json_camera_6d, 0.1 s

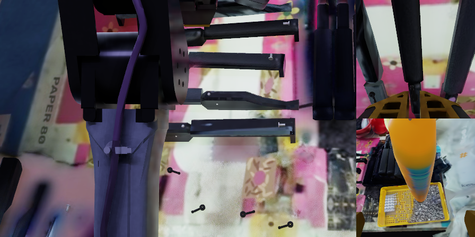R 322 -23 442, 20 -37 91, 98 1 -21, 93. L 32 -138 899, 18 52 84, -13 85 -50, 6. Camera 714, -18 -56 -81
{"right": {"position": [0.322, -0.023, 0.442], "rotation": [-0.069, -0.929, -0.362, 0.978, 0.008, -0.207], "gripper": 0.093}, "left": {"position": [0.032, -0.138, 0.899], "rotation": [0.975, 0.023, -0.222, -0.135, 0.855, -0.502], "gripper": 0.006}}

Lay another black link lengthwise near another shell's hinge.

{"right": {"position": [0.322, -0.023, 0.442], "rotation": [-0.070, -0.929, -0.363, 0.978, 0.007, -0.207], "gripper": 0.093}, "left": {"position": [0.037, -0.136, 0.904], "rotation": [0.970, 0.046, -0.238, -0.161, 0.855, -0.494], "gripper": 0.001}}
